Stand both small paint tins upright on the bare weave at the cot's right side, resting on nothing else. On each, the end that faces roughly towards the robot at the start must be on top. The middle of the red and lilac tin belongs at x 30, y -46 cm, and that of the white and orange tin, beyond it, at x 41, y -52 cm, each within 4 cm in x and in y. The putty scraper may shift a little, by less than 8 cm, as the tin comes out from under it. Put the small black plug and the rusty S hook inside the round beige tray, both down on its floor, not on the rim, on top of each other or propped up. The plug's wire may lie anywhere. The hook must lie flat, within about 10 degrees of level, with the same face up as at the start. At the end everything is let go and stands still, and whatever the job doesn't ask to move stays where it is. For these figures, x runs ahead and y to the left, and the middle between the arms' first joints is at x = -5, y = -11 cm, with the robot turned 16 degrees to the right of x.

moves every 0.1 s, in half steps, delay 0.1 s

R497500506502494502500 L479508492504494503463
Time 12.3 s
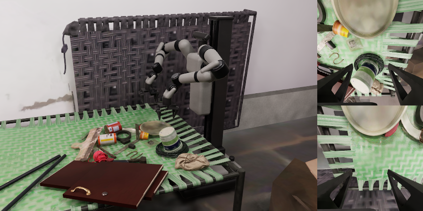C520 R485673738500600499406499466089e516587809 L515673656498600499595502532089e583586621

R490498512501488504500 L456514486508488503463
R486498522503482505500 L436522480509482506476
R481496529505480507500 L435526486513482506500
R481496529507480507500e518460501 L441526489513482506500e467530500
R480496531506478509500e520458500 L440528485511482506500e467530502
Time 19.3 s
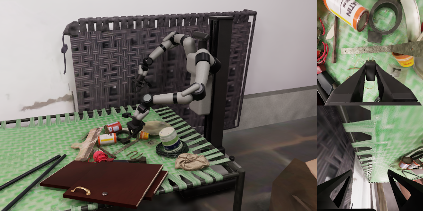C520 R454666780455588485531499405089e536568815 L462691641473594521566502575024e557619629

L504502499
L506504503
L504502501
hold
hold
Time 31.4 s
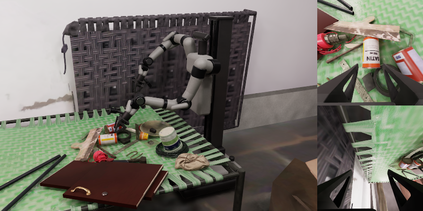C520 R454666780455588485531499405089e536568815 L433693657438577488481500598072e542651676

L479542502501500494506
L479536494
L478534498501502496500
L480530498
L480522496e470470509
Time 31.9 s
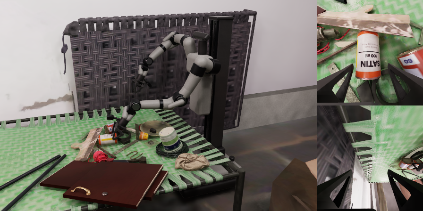C520 R454666780455588485531499405089e536568815 L429705658442580489482501598087e535645677

L480516498e474472511
L483520503
L487512504
L490504500
L494500501500500500463
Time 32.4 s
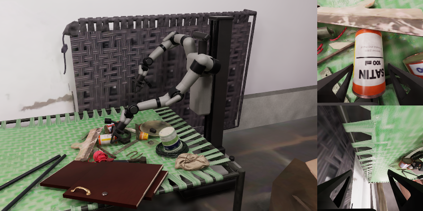C520 R454666780455588485531499405089e536568815 L426709657441580488482501598087e530638677

L498500502500500500463
L498500502500500500476
L498500500500500500483
L500500500500500500483
L500500500500500500483
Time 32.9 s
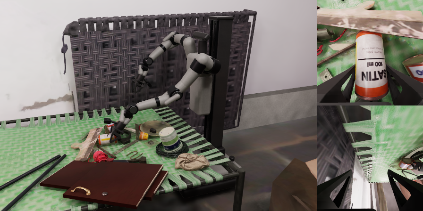C520 R454666780455588485531499405089e536568815 L425709657441580488481501598067e529637677

L504484501
L506468501
L515456505
L528458505
L537446507
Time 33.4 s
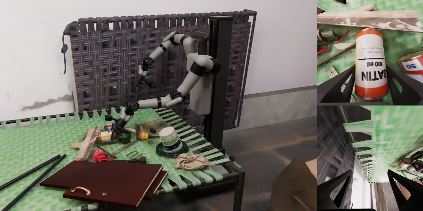C520 R454666780455588485531499405089e536568815 L427703658441580489482500598067e534643678

L546442506
L544424506
L542414505
L522442502
L506478501
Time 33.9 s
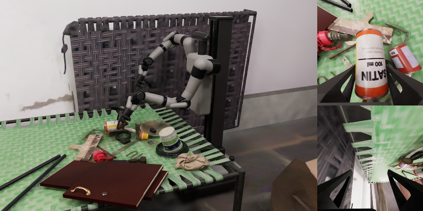C520 R454666780455588485531499405089e536568815 L437685659441580489481500598067e542651678

L501504504
L501504504
L501502504
L501502504
hold
hold
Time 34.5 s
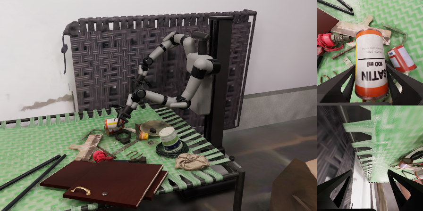C520 R454666780455588485531499405089e536568815 L437683659441580489481500598067e542652678

hold
L499498506494508499490
L496494511488516500490
L495488517482524501490
L488480520479530502490
L488478522475532502490
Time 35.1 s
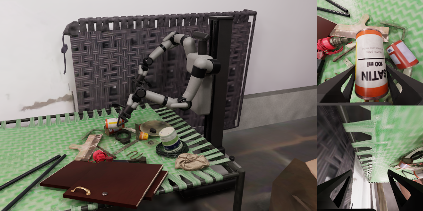C520 R454666780455588485531499405089e536568815 L437684663441580489496511599067e544651672

L487474516475532504490
L489476516475532504490
L490478512473530501490
L487474514473530503490
L485472518473532503490
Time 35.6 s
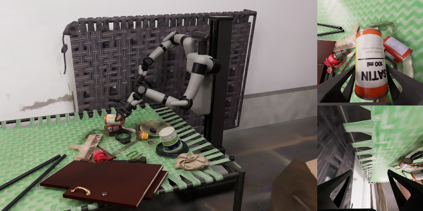C520 R454666780455588485531499405089e536568815 L436680669437577489520530593067e544646662

L487476518473532503490
L488480512473530501490
L487480514473530501490
L485478516471530501490
L485476518471530503490
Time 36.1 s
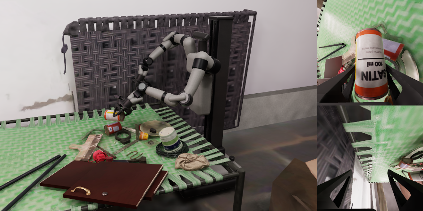C520 R454666780455588485531499405089e536568815 L434677676434575491544548576067e542637654

L485476518473530503490
L487478518473530501490
L487480518473530501490
L486478520473530503490
L486478522471530503490
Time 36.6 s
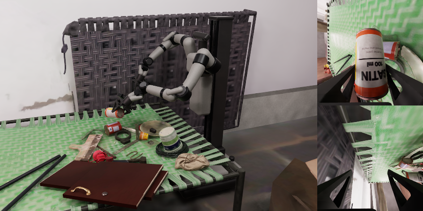C520 R454666780455588485531499405089e536568815 L432675683431572493561563549067e538627651

L486482522471530501490
L484480523471530501490
L484478523471530501490
L484478532473532501490
L484480534473530503490
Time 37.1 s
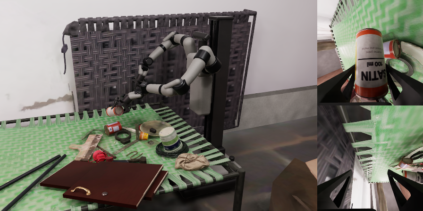C520 R454666780455588485531499405089e536568815 L430673690430571494570570515067e535617651

L486484532471530503490
L488486534471530501490
L485484536471530501490
L483484536471528503490
L485486538471530503490
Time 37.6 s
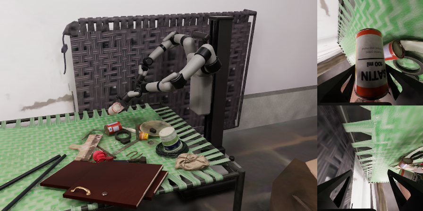C520 R454666780455588485531499405089e536568815 L428672698428570496569570480067e531610654

L487490540469530503490
L485490540469528503490
L486492542469528503490
L488494547469528503490
L488496547469526503490
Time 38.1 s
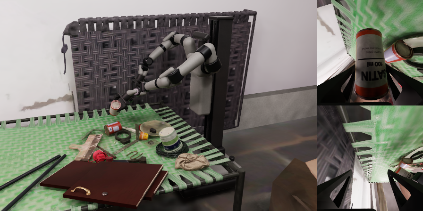C520 R454666780455588485531499405089e536568815 L426673708427568497559561447067e527605661

L486498546469526503490
L487498548469528503490
L488498547469528503490
L488500547469526503490
L488498547467526504490
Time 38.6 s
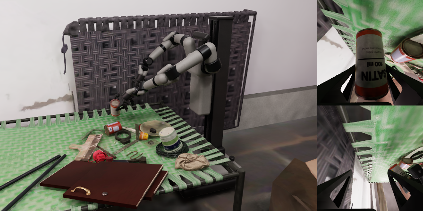C520 R454666780455588485531499405089e536568815 L424676718426567497543544421067e524602672

L489500549467526504490
L489500549469528503490
L487502548469526503490
L487504548469526505490
L489516551473524503490
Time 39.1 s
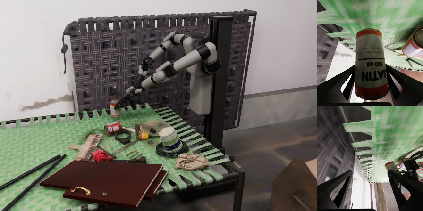C520 R454666780455588485531499405089e536568815 L422678728424565496522520404067e522602684

L493528548479520502490
L496522536489514502490
L498520524496506501490
L496522513
L494520509
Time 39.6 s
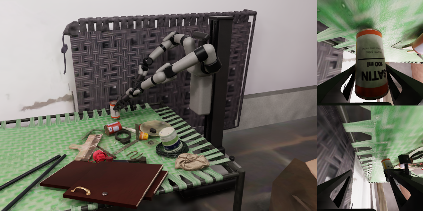C520 R454666780455588485531499405089e536568815 L420684735423564496511507401067e522606695

L500520512
L499512516e501516508
L498504512e499512496
L501508504
L500512498
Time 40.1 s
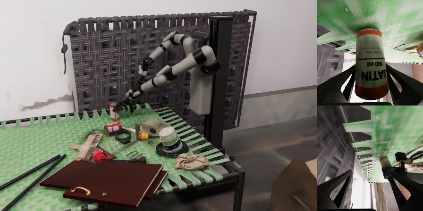C520 R454666780455588485531499405089e536568815 L420687737423563498509508401067e523610699

L500512498
L498508500e498510498
L501506508e497512491
L503506505
L504506501
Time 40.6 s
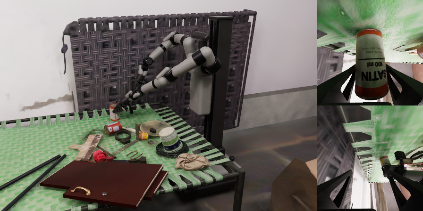C520 R454666780455588485531499405089e536568815 L419689737422563497509508401067e523612699

L504506499
L502506498
L502506498
L504506501
L504506499
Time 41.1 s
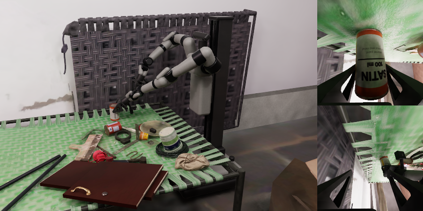C520 R454666780455588485531499405089e536568815 L419689737422562497509507401067e523612699

L504506501
L502506498
L504506501
L504506499
L504504501
L502504498500500498523
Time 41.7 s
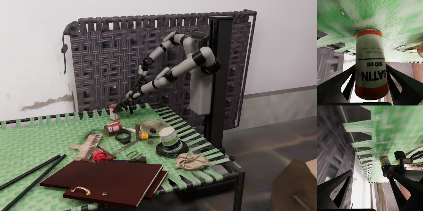C520 R454666780455588485531499405089e536568815 L419689737422562497509507401067e523612699

L502504498500500498523
L500504498500500498519
L496496497
L496496497
L498494502
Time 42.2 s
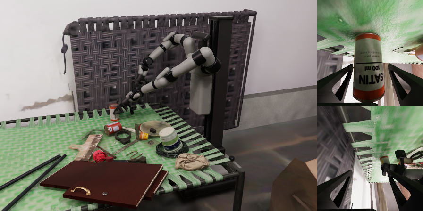C520 R454666780455588485531499405089e536568815 L420691736423564496510506401088e523612698

L497496504
L514488502
L531482497
L538478491
L528476470
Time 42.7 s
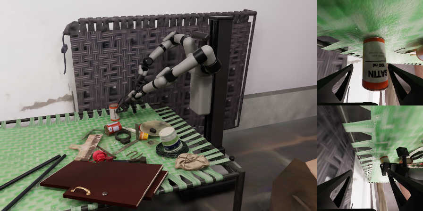C520 R454666780455588485531499405089e536568815 L425688740423564500507509401088e523611692

L543476473e501482425
L558470484500496500500e505478426
L537480488
L527476464508488499500
L538474450517480495500
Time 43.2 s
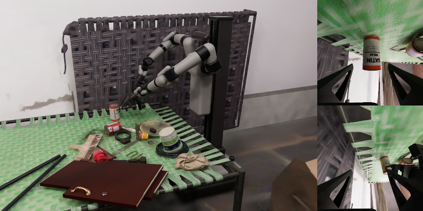C520 R454666780455588485531499405089e536568815 L435682738423564499510511401088e523606677

L532476459513484494500
L513482450515482495500
L505482440523476494500
L504480434530472491500
L504484432530472491500
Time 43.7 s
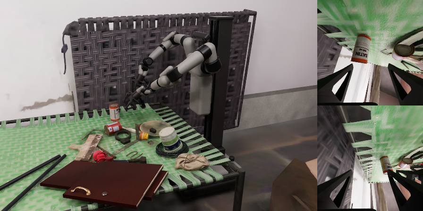C520 R454666780455588485531499405089e536568815 L442677725428569498529528408088e527604662

L503482438530474493500
L506484442530474491500
L507486440532474492500
L505484440532474492500
L507488438532472492500
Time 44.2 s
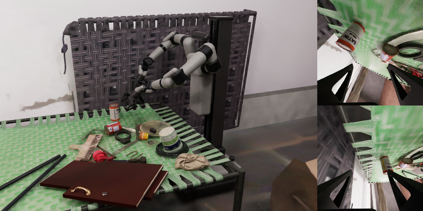C520 R454666780455588485531499405089e536568815 L443672713432574501548545425088e533604651

L507488440532472494500
R499500492 L507488440529472495500
R499500484 L509492441529472495500
R498500475 L508492443529470495500
R498500465500496500500 L508494443529470495500
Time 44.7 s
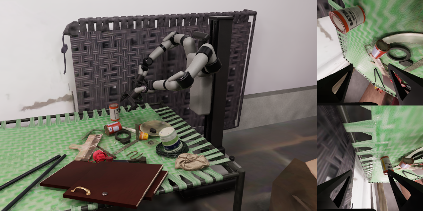C520 R454666779455588486530500405089e535569815 L444668697436577505567559456088e542606640

R497500459 L510494445527470497500
R495498459 L510496445527468499500
R496498453498496500500 L512498447527468499500
R497498449 L512500445524466500500
R497498449500496500500 L512502447522466500500
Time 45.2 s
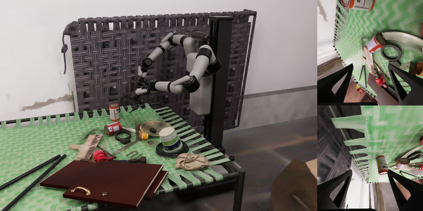C520 R454667770455588484532500405089e532570814 L446666685435576505575565486088e548610635

R497498447500494500500 L511502451524466500500
R495496446 L511504451522466502500
R495498446500496498500 L513506450520464502500
R497498447 L517510452520464502500
R495496446500494500500 L514508454520464504500
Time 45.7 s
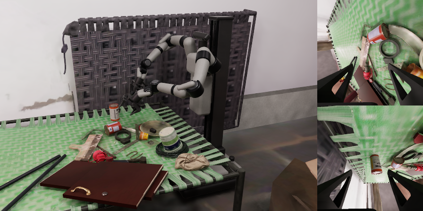C520 R453667759456588483535500406089e527571812 L448666673434575499573565521088e554617632

R497498451 L514510454518464503500
R497498447 L516514456518464503500
R497500447500496500500 L516514456518464503500
R497500447498494500500 L518514458518462503500
R495500446 L517516462516462503500
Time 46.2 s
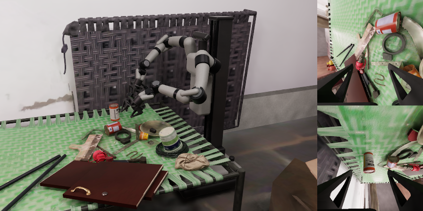C520 R452667747457588482539500408089e522574808 L452668660433573488559562552088e559627633

R497504451500496498500 L514514468516464503500
R494508452 L514516466518464503500
R494508452500496498500 L515516464517464505500
R494508452 L516520468517464505500
R494510452500496498500 L516524470518464503500
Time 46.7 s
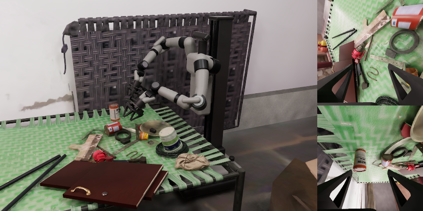C520 R450667734458588480542499409089e515577803 L455671649436573475533555577088e561640640

R494510452500496500500 L514522470518462503500
R496512453500494498500 L514522468516462503500
R492512454 L516524470516462503500
R490512455500496498500 L517528464514462502500
R492516454 L514530466516462503500
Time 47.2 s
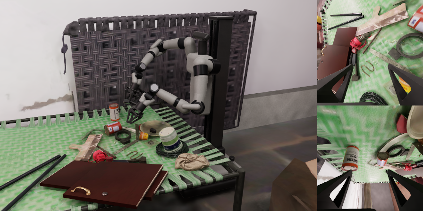C520 R448669724458588479545499411089e509581798 L458674642442574467507545589088e560651651

R492518454500496498500 L514532468516462503500
R490518455 L516534468516460503500
R490518455502496498500 L516534470516462503500
R487522457502494500500 L517536473516462503500e478516565
R485522457 L515536474514462502500
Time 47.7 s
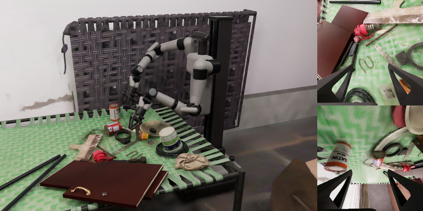C520 R444673714459589478547499412089e503586790 L461680632452577459475533591088e557658667

R485524461500496498500 L512540480516462503500
R485522459500494498500 L510540479518462503500
R485520457 L512538476516462503500
R488522455 L512536478515464505500
R495514471 L508522491510478502500
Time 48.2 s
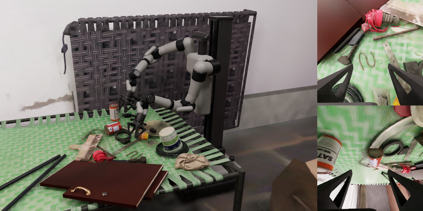C520 R440678705460589477549500413089e499592782 L464689625463581455445520581088e549657682

R496514475500494500500 L508522491508480501500e467478547
R492512476 L509522483508478501500e461470548
R490514474 L505526493512478502500
R498508479 L498516502508488501500
R499508486 L499508496504490501500
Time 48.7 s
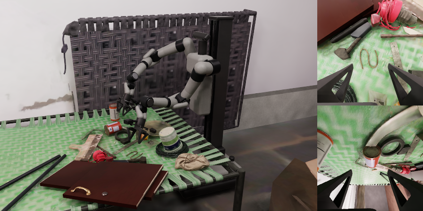C520 R437681700460589477551500414089e497596776 L466695622470585456431513571088e541652692

R496508487500496498500 L500502490504488503500
R497508485 L504508491504488501500
R498506487 L501508496504490501500
R500504488 L496506497504492503500
R498506489 L499506496504492503500
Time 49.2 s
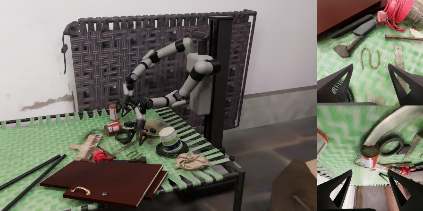C520 R436682697461589476552500415089e496597773 L467697619474586455424511565088e537649694

R496506489 L499506496504492501500
R500504490 L498504498502494500500
R501502494 L496498501
L496498501
hold
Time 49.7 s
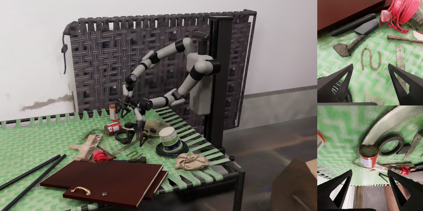C520 R436683696461589476552500415089e495598772 L467698618475586456422509561088e535647694

hold
hold
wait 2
R491518494 L499522496507500495500
R479536490500502498500 L498544489514502488500
R476554488 L494548487514504488500
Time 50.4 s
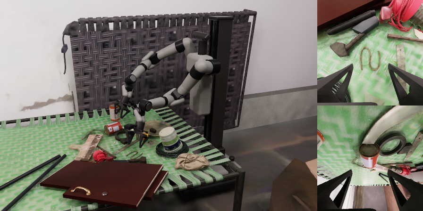C520 R434684695461589476552500415089e495600769 L467702619478589459422508562088e534645692

R479560484501502494500 L489538480509504494500
R481558480 L489530484
R481552480501502496500 L495528485
R487546479 L497518491e489484492
R491542480 L501510494e490484498
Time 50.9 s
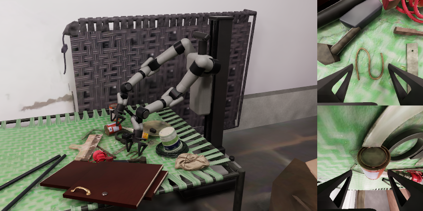C520 R426698693463590478550500413089e495608756 L466712616481592465423508563088e531641683

R495538481 L497502495
R495536485 L493506503
R496524487 L498510500
R500516488 L498508498
R501508492500498500469 L500506498500500500480
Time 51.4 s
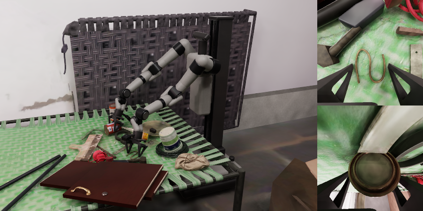C520 R424705691463590478550500413089e497612744 L466713615481592465423509563089e530638682

R503504494500498500469 L502506498500500500480
R502502498500500500482 L504504499500500500489
R502502500500500500485 L504504499500500498493
R502502500500500500485 L502502498500500500493
R502502500500500500485 L504504499500500500493
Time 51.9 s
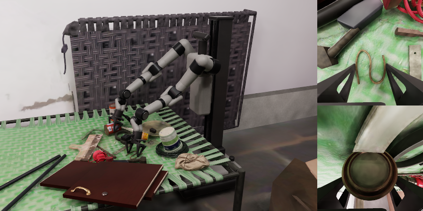C520 R424706690463590478550499414074e497613743 L465713615481592465423508564076e530638682

R502488502 L502490498
R503476505 L504478501
R500456510 L502462502498500502489e496500534
R498438514 L490448510493502507490e500504545
R499420516 L491440519488504512490
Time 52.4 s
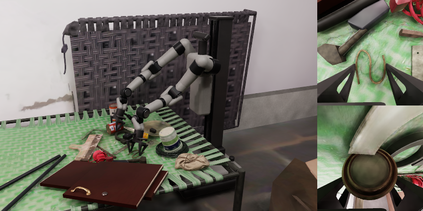C520 R428703690465591477551498414074e496610749 L467709613482591462422510562076e530640686

R507414519 L496444524485504516490
R510412524 L510454524483502515490
R510414526 L510458522483502515490e547550541
R499444518 L505476515492502509490e534536514
R492472509 L511500504
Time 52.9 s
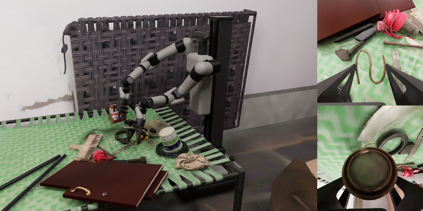C520 R432685693465591477551498414074e495600763 L465693618467581451423508564076e536647698

R493492505 L511506496
R496494501
R496494501
R496494499
R498494500
R498494500
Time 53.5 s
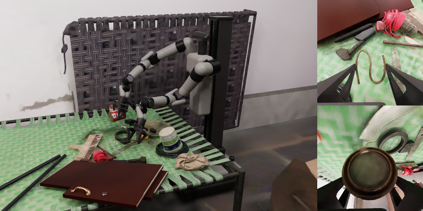C520 R432684694464591478551499414074e495598765 L466694619467581451423508564076e538648698

R498496502
hold
hold
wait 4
R504498503497506495490 L503498507500508500490
R507498507496510491490 L506494513500516500490
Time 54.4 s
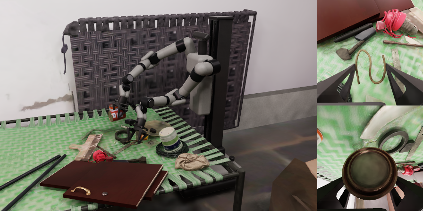C520 R432683694464591478549498413074e495597766 L467694618468581451423509564076e540651697

R512496514492516486490 L510492522500530500490
R515494517489522484490 L518492526502536500490
R519494520487524481490 L526494523500540498490
R518496522487524481490 L526496525500540498490e583550425
R518498524487524481490 L521492528500542498490
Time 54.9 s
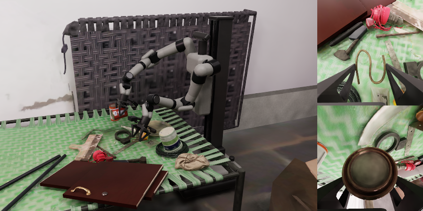C520 R436681697472593475535486407074e495596771 L470691624456581462443507582076e552660689

R520500522487524481490 L519492530500544498490
R520498522487526479490 L519490530500544498490
R520498522487526479490 L519490532502544500490
R518498524487524481490 L519490532502542500490
R518498524487524481490 L520490534502544498490
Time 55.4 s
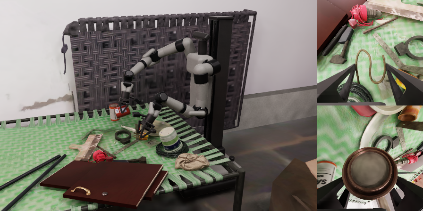C520 R441679702482594470511471405074e497595779 L474688631446582481475506597076e569664669

R518500524487524479490 L522492538502544498490
R520502524487524479490 L520492534500544498490
R518502524487526479490 L518492538502544498490
R518502524487526479490 L519494540502544498490
R518504526487524479490 L520492538500544500490
